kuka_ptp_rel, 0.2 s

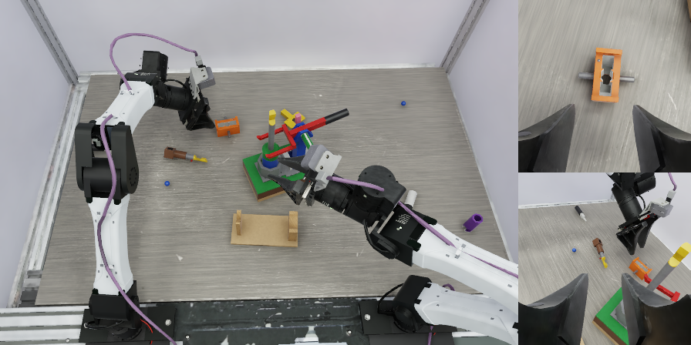R joints 49 53 35 19 -9 -15, 222 -26 288, 53 85 3, 82 -52 26, 32. L joints -6 134 113 -40 52 55, 519 138 84, 21 -81 -54, -97 -26 1, 55. Camera -182 16 959, 51 -1 -86, -3 -100 -1

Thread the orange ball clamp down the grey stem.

R: PTP_REL {A1 -0.06, A2 -0.12, A3 -0.10, A4 -0.02, A5 -0.06, A6 0.00}
R: GRIP(32.6)
L: PTP_REL {A1 -0.27, A2 0.79, A3 0.34, A4 0.21, A5 0.06, A6 0.73}
